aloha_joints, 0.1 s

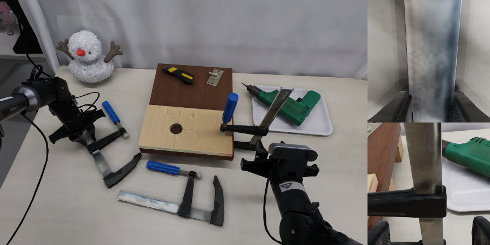R joints 26 86 -22 34 -39 -16, 356 -220 160, 92 4 -40, 3 -100 -3, 49. L joints 3 127 -86 -7 59 -32, 396 308 18, -9 -10 -99, 65 -76 2, 25. Camera 90 -34 664, 53 6 -85, 11 -99 0
[0.060, 2.222, -1.497, -0.120, 1.026, -0.561, 0.26, 0.446, 1.493, -0.389, 0.600, -0.679, -0.276, 0.49]

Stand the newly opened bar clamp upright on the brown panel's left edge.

[0.088, 2.082, -1.344, -0.120, 0.898, -0.541, 0.00, 0.446, 1.493, -0.389, 0.600, -0.679, -0.276, 0.50]
